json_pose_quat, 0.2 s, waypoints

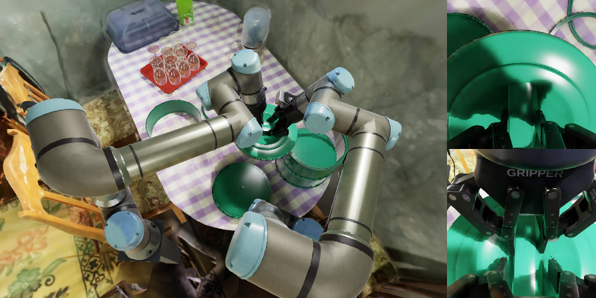R 371 -182 278, 7 49 -87, 99 -14 0, 53. L 376 -148 274, -3 -25 -97, 99 -15 1, 35. Camera -140 -28 1071, 46 1 -89, 3 -100 0
{"right": {"position": [0.371, -0.182, 0.278], "rotation": [0.167, -0.728, -0.636, -0.193], "gripper": 0.053}, "left": {"position": [0.376, -0.148, 0.274], "rotation": [0.086, 0.751, 0.648, -0.096], "gripper": 0.035}}

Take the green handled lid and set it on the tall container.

{"right": {"position": [0.372, -0.180, 0.275], "gripper": 0.052}, "left": {"rotation": [0.086, 0.750, 0.648, -0.096], "gripper": 0.000}}
